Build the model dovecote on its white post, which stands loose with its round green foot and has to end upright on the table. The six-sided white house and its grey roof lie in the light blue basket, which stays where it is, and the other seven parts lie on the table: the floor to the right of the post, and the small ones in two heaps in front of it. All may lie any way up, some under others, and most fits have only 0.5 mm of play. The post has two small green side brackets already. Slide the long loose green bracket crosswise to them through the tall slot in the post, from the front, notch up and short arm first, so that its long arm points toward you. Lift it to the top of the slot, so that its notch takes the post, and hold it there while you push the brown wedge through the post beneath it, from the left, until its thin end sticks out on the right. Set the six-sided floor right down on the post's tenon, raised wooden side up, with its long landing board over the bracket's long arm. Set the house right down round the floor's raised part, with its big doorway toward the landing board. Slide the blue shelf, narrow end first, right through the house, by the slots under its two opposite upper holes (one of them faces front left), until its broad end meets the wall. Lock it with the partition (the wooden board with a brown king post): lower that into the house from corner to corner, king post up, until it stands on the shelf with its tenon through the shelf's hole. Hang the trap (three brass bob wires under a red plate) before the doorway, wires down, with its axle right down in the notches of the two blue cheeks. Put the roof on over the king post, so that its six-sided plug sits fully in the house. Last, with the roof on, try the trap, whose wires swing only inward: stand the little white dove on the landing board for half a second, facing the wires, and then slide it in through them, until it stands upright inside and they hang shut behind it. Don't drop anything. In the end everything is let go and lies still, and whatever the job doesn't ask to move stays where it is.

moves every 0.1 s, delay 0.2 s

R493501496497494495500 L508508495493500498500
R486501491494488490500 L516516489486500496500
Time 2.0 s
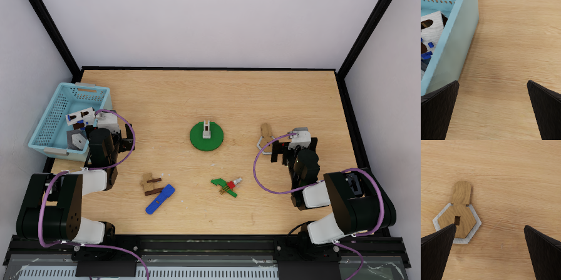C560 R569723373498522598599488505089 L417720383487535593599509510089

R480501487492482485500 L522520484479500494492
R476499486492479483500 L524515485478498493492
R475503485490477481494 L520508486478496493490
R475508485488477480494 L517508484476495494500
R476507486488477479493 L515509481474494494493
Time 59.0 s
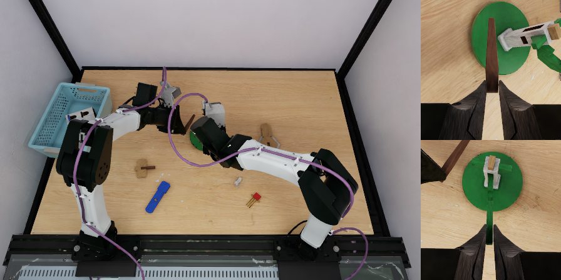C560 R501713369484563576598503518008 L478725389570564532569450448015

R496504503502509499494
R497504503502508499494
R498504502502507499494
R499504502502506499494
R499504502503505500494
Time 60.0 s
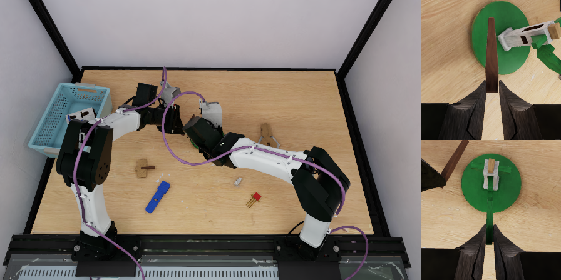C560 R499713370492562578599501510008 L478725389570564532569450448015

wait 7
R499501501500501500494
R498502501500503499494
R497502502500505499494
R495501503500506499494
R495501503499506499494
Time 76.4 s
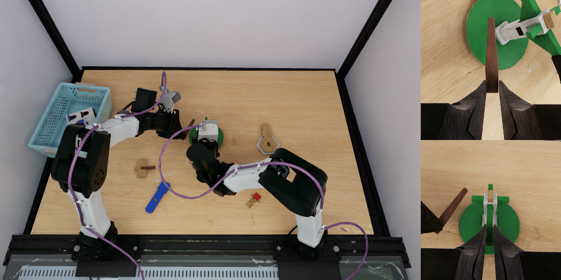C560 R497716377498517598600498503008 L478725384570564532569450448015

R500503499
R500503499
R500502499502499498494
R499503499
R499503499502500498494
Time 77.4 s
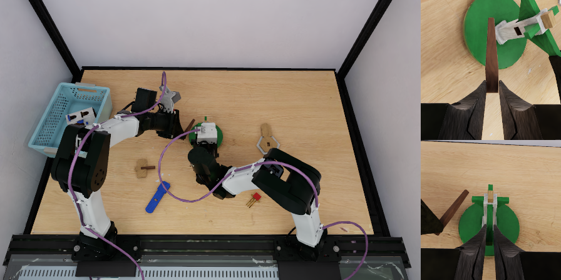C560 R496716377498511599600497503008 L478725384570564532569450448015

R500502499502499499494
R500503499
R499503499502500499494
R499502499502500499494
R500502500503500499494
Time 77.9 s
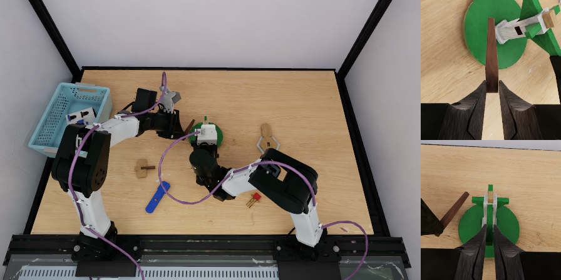C560 R496716377497509600600497503008 L478725384570564532570450448015

R500502500
R500502500502499499494
R500501500502499499494
R500501500502499500494
hold
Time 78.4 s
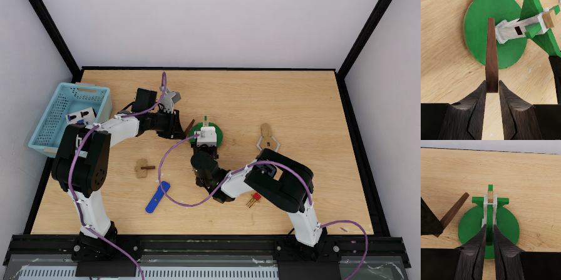C560 R496717377498506600600497502008 L478725384570564532570450448015

hold
hold
hold
hold
L492505506503506501490
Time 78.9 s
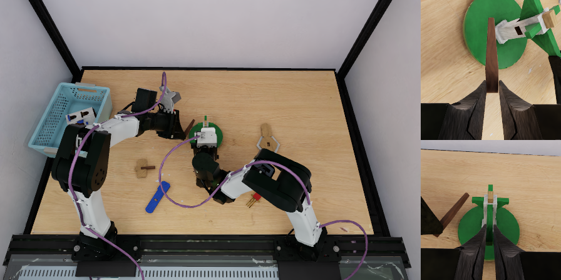C560 R496717377497504600600497503008 L478725384570564532570450448015

R499501500501500499494 L484510513506513502490
L478513514508519503490
L474514511509524504490
R499500500 L475511502510526504490
R499500501 L479507496511528504490
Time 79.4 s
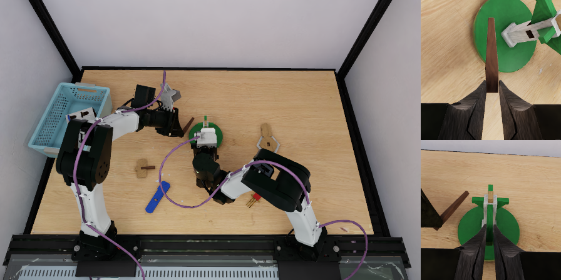C560 R496717377497503600600497503008 L475728389571564529566454440015

L483504490512529503490
R499500501501500499494 L484502488512529503490
L486500486512528503490
R498500501 L489499485511527503490
L495497484511527503490
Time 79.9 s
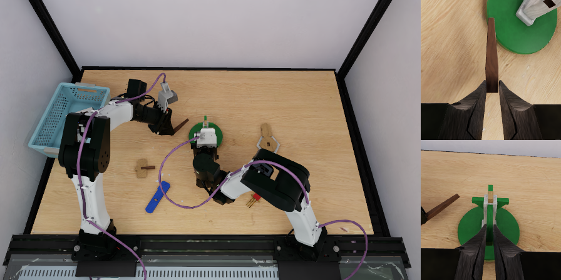C560 R496717377497503600600496503008 L467731392573566519549469418015

L501496483511527503490
L508495485511526503490
L516495487511526504490
L514496489507519503490
L517498490505516503490
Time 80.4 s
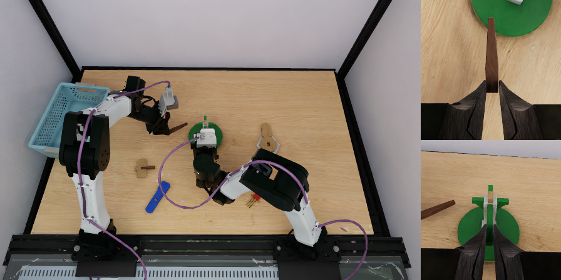C560 R496717377497502600600496503008 L465729391573568510526486404015

L513501490502511503490
L510503493501509503490
L509503495501507504490
L509503495500507504490
L508503494500506504490
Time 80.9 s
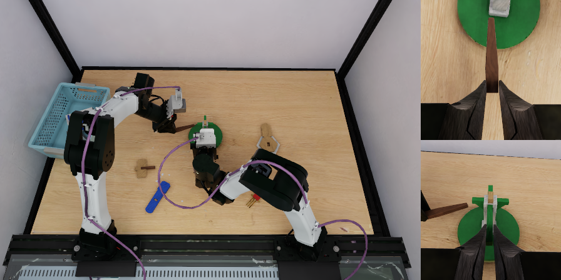C560 R496717377497502600600496503008 L472727391572569505510496401015

L508502494500506504490
L507503493499505503490
L504503493498504503490
L502503493498503502490
L499504492497503502490
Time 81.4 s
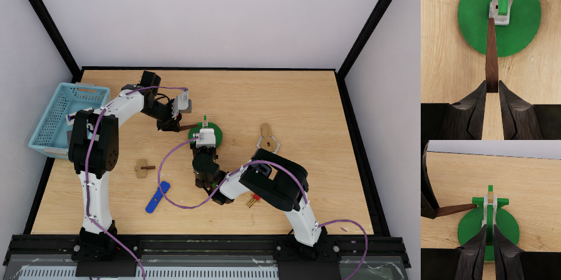C560 R496717377497502600600496503008 L475727392571571503505500400015

L499503491497503502490
L499503491497503502490
L499503491498502502490
L499503492498502501490
L500502494
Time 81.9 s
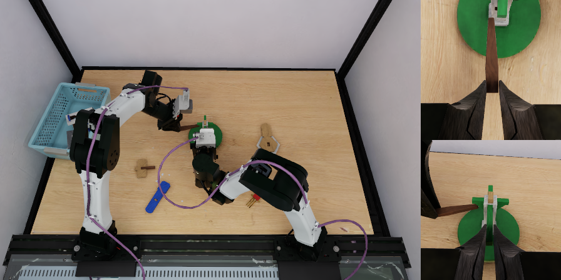C560 R496717377497502600600496503008 L475727392570571502504499400015

L500502495
L500502496
L500501498
L500501498
hold
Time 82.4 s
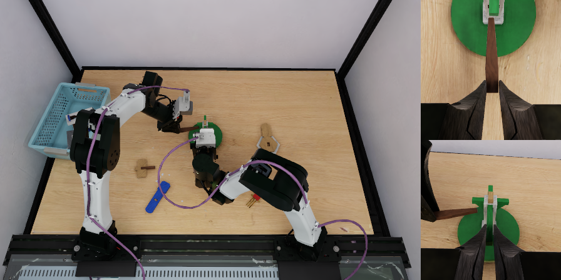C560 R496717377497502600600496503008 L475727390569572500503498400015

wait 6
L501498501
L502498502
L503498502500500497490
L504498502500500496490
L504497503500500495490
L506497503500500494490
L507497502500500493490
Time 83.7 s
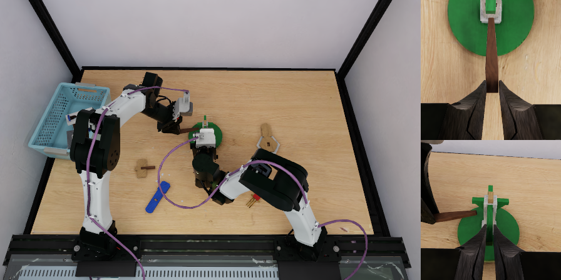C560 R496717377498502600600496503008 L475728390569572500502497400015

L505498502500500494490
L504499502499500495490
L503498502500500496490
L503498503500500497490
L502498503500499497490
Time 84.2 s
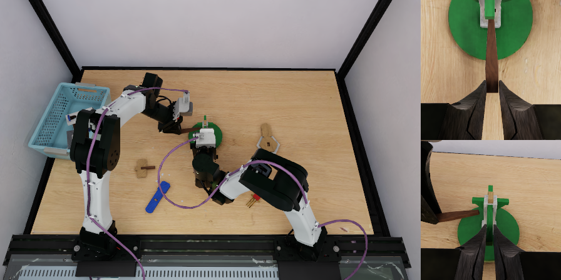C560 R496717377498502600600496503008 L476728390572570499502498400015

L502498502
L501499502
hold
hold
hold
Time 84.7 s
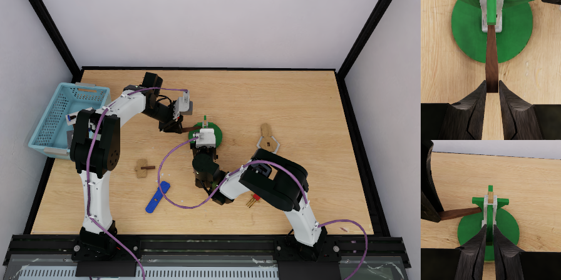C560 R496717377498502600600496502008 L477727390573568500501499400015

hold
hold
hold
hold
hold
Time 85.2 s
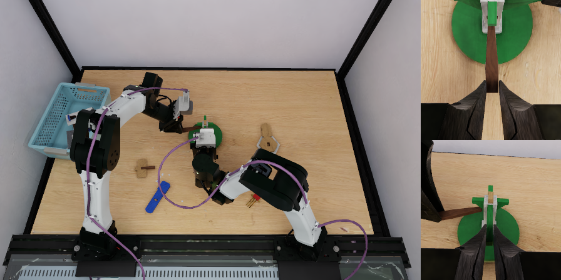C560 R496717377498502600600496502008 L477727390574568500502498400015

hold
L501503499
L501504499
L502505499
L501505500500501500490
L502504501
L503503501
L504500501
L506498502
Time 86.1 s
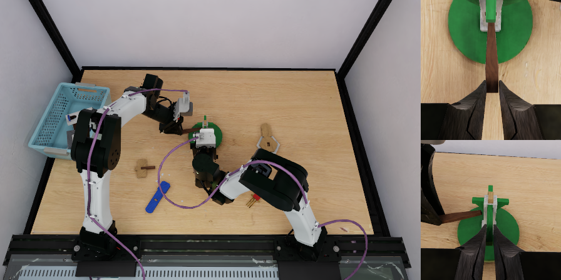C560 R496717377498502600600496502008 L477729390573568499502496400015

L506498501
L505499501
L505500500
L504501500
L504502500
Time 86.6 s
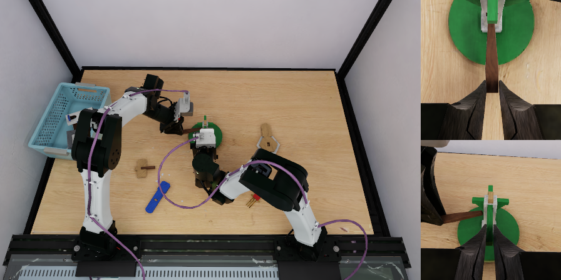C560 R496717377498502600600496502008 L478729390574568499502497400015

L504502499
L504502499
L504501499
L504500499
L504500499
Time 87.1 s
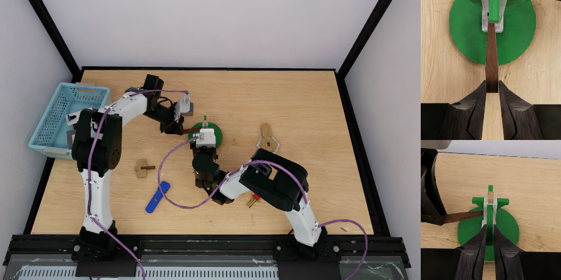C560 R496717377498502600600496502008 L478730390574568500502497400015

L503500499
L502500499
L502500499
L502500499
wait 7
L501498500
L500497500
L500497500
L499496500
L499495500
L499494500
L500494499
L502494499
L503494499
L503494499
L503494499
L503494499
L503494499
L503494499
L503494499
L503494499
L503494499
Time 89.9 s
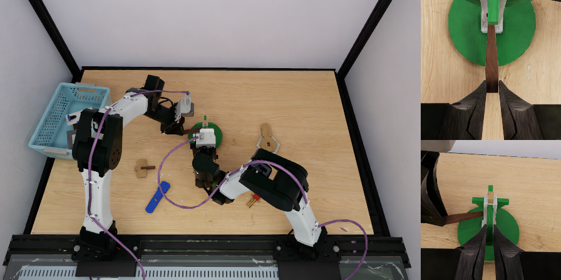C560 R496717377498502600600496502008 L478730390573568500502497400015

L502494499
L502494499
L502494499
L502494500
L502494500
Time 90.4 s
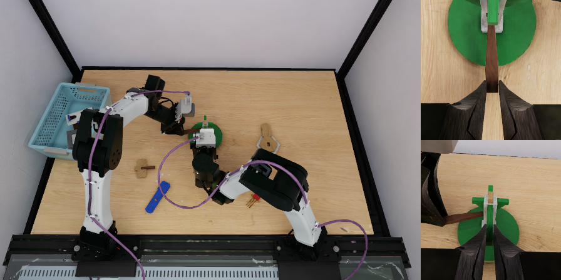C560 R496717377498502600600496502008 L478730390573569500502497400015

L502494500
L502495500
L502495501
L502496501
L502496501
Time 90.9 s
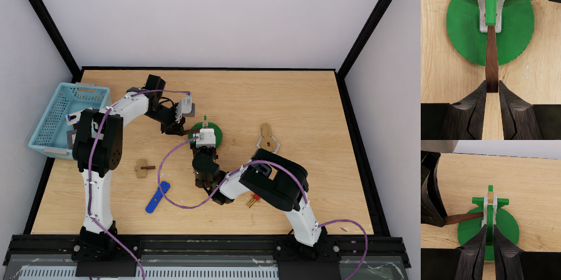C560 R496717377498502600600496502008 L478730390572569499502497400015

L502496501
L502496502
L502497502
L502497502
L502497502
L502497502
L502497502
L502497502
L502497502
L502497502
L502497502
L502496502
L502495502
L502494503
L502494503
L502493503
L502494503
L501497503
L501497503
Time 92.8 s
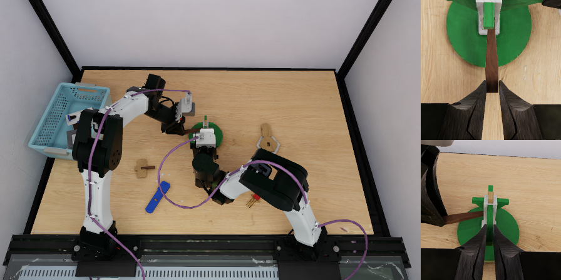C560 R496717377498502600600496502007 L479729389573568498502496400015

L501497503
L501497503
L501497503
L501497503
L501497503
L501497503
L501498503
L501498503
L501499503
L501499502
